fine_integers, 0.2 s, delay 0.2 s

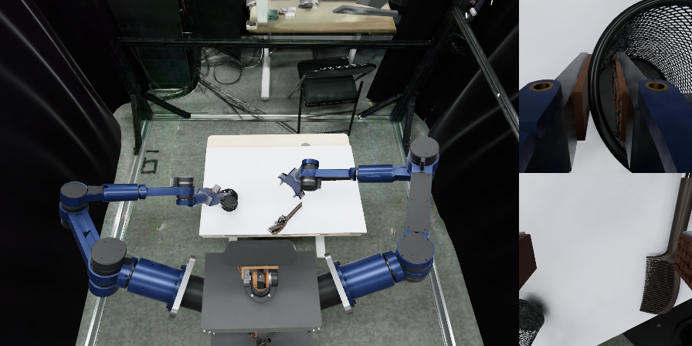R 446 -130 153, 17 17 -97, -68 -70 -24, 75. L 455 171 109, 48 -33 -81, -57 -82 -1, 12. Camera -184 -4 1449, 49 0 -87, -2 -100 -1
44615,-13039,15252,-27009,10972,-1307,7540,45461,17136,10879,27047,-8513,8715,1174

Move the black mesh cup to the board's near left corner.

38666,-16029,11906,-28855,12052,-68,7540,45159,17777,10843,26975,-8530,8648,0
